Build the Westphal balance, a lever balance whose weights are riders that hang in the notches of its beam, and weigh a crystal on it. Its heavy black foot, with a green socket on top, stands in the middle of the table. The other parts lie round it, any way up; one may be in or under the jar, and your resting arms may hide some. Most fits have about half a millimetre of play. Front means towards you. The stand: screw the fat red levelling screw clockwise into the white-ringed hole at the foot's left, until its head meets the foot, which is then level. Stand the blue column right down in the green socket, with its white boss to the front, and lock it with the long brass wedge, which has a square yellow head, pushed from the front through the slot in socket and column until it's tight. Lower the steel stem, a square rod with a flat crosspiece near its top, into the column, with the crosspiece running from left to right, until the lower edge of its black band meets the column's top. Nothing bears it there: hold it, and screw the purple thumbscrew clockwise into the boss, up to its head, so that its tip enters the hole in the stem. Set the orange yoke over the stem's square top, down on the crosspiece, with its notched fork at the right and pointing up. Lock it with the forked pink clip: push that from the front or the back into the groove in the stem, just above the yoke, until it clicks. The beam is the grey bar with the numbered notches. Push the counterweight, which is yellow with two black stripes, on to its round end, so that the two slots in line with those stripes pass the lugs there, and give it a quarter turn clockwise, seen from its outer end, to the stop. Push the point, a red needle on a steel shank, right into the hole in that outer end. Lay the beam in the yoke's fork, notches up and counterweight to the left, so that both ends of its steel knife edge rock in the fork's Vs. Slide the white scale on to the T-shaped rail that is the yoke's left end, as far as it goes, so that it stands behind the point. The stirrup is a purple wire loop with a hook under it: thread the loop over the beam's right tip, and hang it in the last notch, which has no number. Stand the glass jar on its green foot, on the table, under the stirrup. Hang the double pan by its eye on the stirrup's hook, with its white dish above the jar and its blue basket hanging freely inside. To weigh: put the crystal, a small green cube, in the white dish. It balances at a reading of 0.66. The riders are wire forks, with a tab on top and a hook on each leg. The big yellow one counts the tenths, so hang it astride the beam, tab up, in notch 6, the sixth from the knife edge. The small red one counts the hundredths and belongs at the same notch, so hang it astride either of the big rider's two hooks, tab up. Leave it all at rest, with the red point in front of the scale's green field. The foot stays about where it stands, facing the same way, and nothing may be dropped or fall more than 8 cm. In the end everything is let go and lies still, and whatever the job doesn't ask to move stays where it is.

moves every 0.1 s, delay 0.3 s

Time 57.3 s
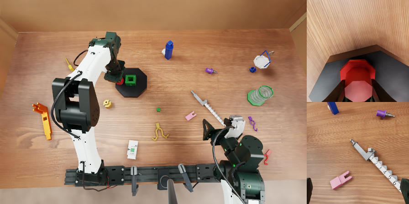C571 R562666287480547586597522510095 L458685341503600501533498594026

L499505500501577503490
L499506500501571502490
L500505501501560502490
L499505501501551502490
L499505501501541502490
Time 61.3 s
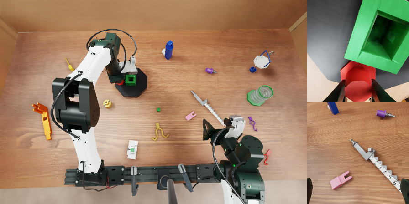C571 R562666287480547586597522510095 L459686340500600502533502406026

hold
hold
L500498501
L500498501
L500498501
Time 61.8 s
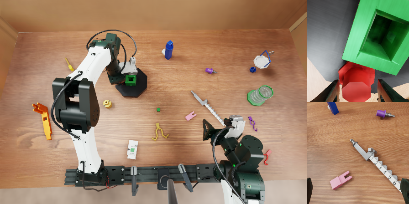C571 R562666287480547586597522510095 L459686340500600501533501406042

L500498501
L500498501
L500498501
L500498501
L500498501
L500498501
L500498501
L500498501
L500498501
L500498501
L500498501
L500498501
L500498501
hold
L500498501
hold
L500498501
L500498501
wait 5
L500491501
L500477501
L500470501
L500476503
L500486503
L500494501
L500497499
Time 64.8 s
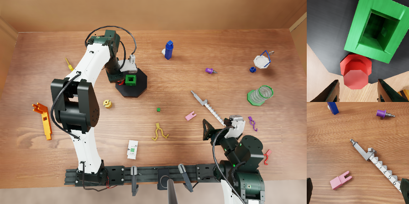C571 R562666287480547586597522510095 L459681340500600501533501406042

L499497499
L499497499
L500497499
L500497500
L499497499
L500497500
L500497500
L500497500
L500497500
L500497500
L500497500
L500497500
L499498500
L499498500
L500498500
L500498500
L499498500
L500498500
L500498500
L500498500
L500498500
L500498500
R494501515500496499475 L500498500
R488503531501493498475 L500498500
R480513547497488496487 L500498500
R476524554494485494500 L499498500
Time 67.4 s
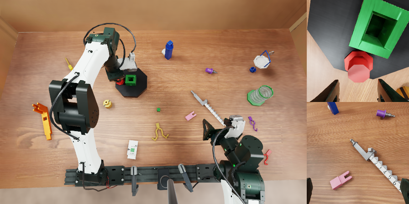C571 R562665288480546587597522511089 L459679341500600502533502406042

R474526557494483493500
R472518560497481492500
R469503565501479493500
R467496569504478493500
R465496569506478494500
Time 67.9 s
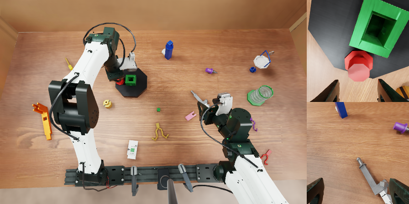C571 R555671311470549582595518525070 L459679341500600502533502406042

R465497569506477494500
R465499569506477494500
R465499568506477494500
R464501567505477494500
R463502566505477494500
